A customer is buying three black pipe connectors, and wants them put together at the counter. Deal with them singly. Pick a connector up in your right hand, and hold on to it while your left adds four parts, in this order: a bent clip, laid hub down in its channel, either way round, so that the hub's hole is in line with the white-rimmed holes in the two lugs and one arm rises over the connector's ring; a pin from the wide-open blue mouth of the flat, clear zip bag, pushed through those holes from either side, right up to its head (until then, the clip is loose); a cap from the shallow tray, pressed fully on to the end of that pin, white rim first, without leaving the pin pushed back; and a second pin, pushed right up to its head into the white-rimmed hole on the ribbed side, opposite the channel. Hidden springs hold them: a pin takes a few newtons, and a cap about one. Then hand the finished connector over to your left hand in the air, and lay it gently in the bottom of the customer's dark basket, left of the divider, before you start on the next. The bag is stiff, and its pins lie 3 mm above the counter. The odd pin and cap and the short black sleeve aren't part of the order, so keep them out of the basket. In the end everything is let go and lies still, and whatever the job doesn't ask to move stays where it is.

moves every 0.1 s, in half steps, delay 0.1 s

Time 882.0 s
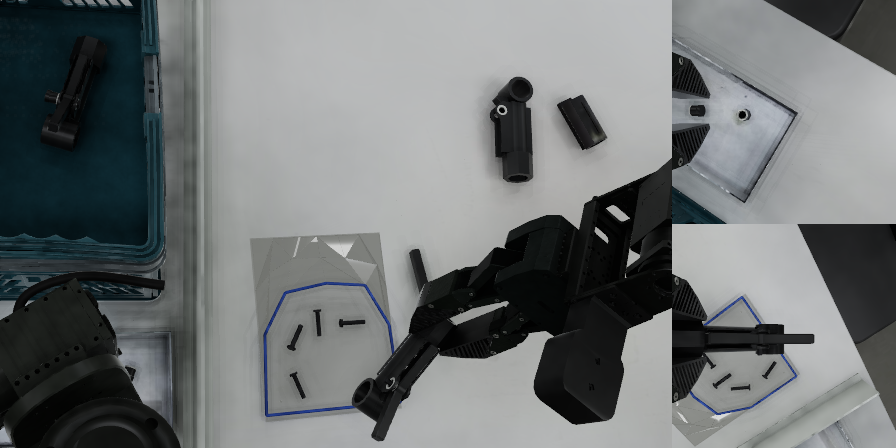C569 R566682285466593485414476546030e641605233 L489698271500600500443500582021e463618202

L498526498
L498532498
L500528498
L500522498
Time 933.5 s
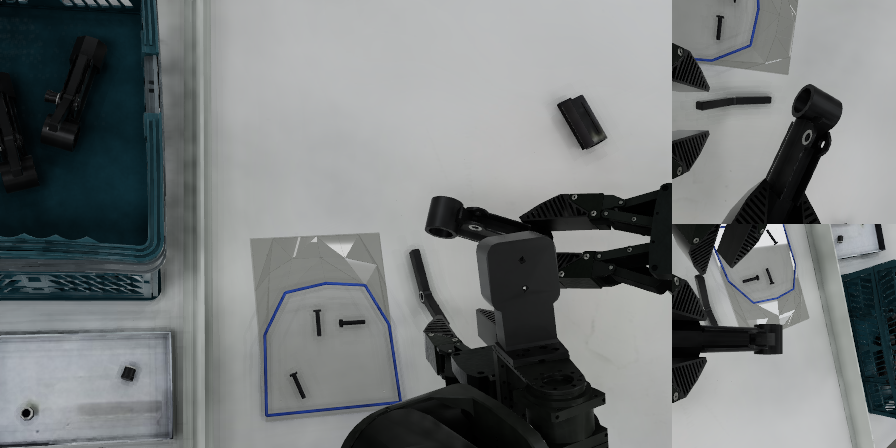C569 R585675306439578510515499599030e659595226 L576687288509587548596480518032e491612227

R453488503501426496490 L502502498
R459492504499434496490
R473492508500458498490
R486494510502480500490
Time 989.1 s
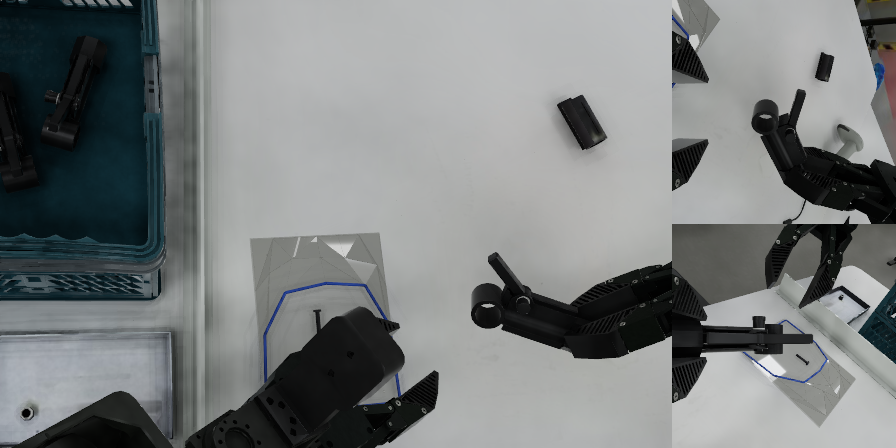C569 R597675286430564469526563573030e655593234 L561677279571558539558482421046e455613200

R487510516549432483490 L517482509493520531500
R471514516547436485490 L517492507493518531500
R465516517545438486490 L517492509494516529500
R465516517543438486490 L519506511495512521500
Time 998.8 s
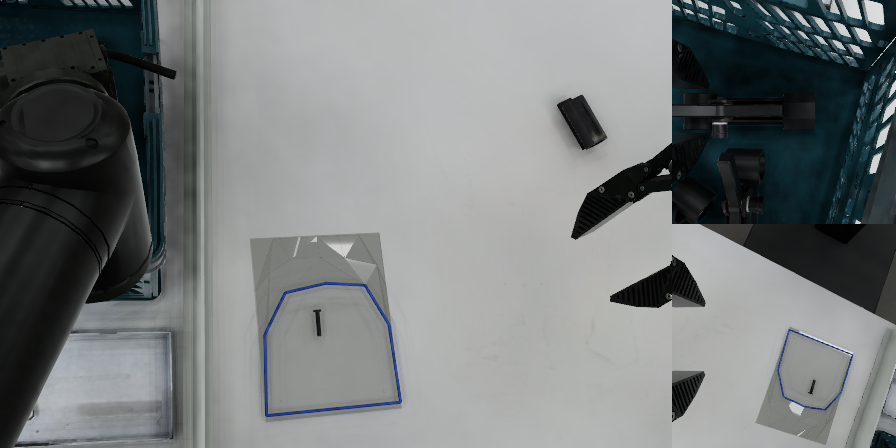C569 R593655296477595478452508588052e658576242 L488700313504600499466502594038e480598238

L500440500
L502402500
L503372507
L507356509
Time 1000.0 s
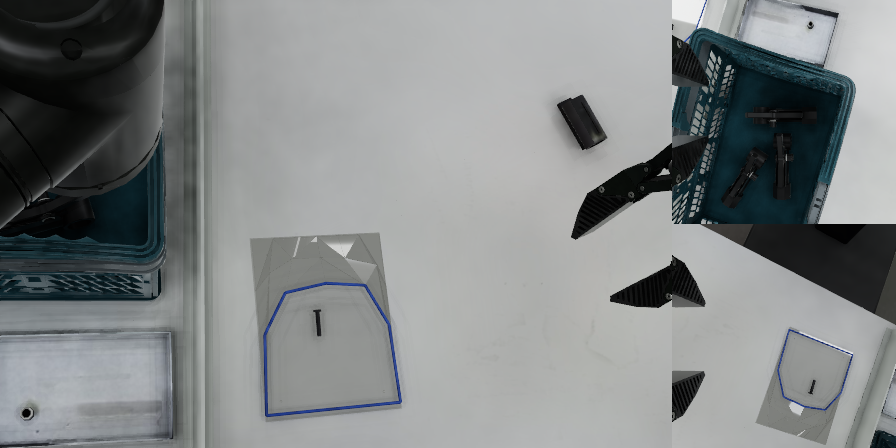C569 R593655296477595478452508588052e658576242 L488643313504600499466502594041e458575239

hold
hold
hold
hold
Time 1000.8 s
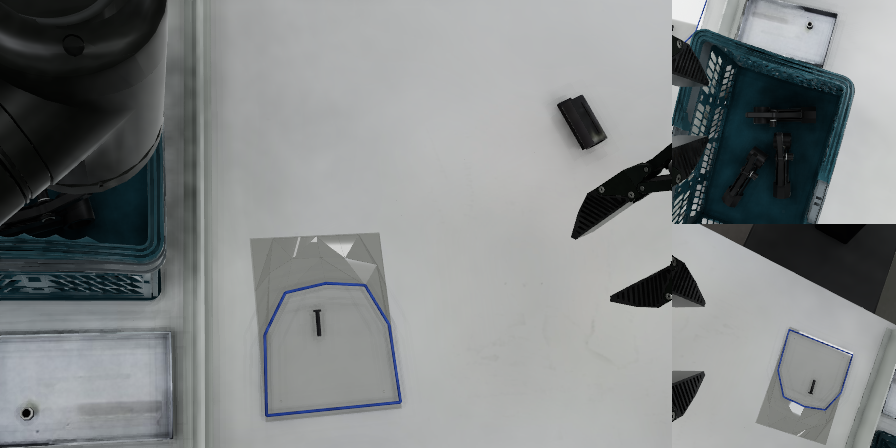C569 R593655296477595478452508588052e658576242 L488643313504600499466502594041e457575240

hold
hold
hold
hold
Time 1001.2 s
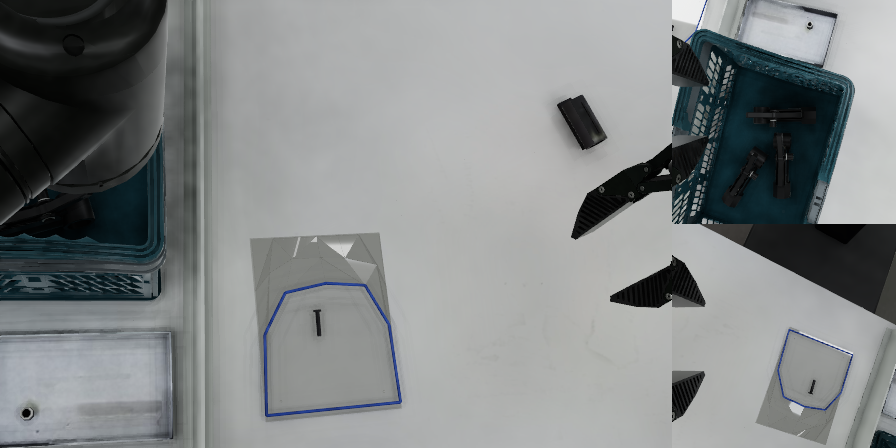C569 R593655296477595478452508588052e658576242 L488643313504600499466502594041e457575240

hold
hold
hold
hold
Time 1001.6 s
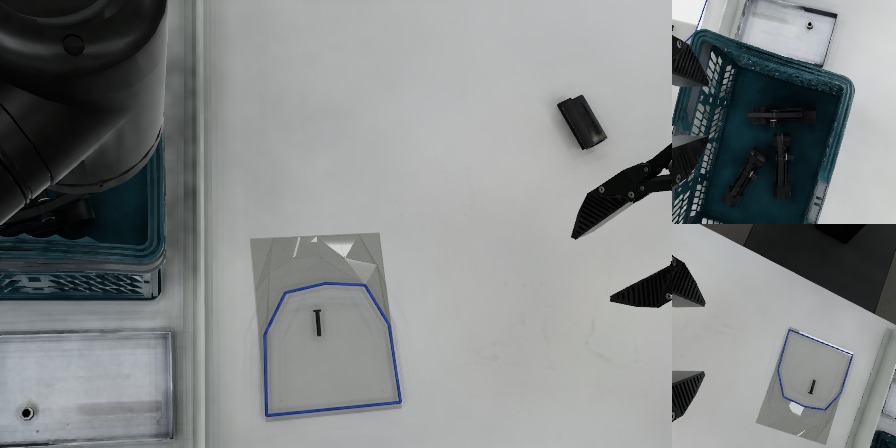C569 R593655296477595478452508588052e658576242 L488643313504600499466502594041e457575240

done
